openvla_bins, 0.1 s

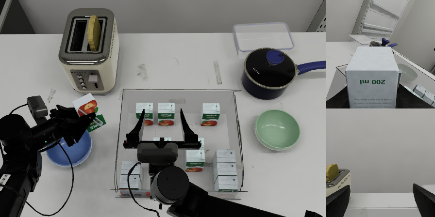R -1 12 717, 2 -93 38, 100 1 -3, 82. L -187 10 783, 84 -45 30, 50 44 -75, 35. Camera 898, -1 -50 -87

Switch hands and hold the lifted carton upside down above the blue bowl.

128 128 128 128 128 128 240 139 124 127 115 136 130 71
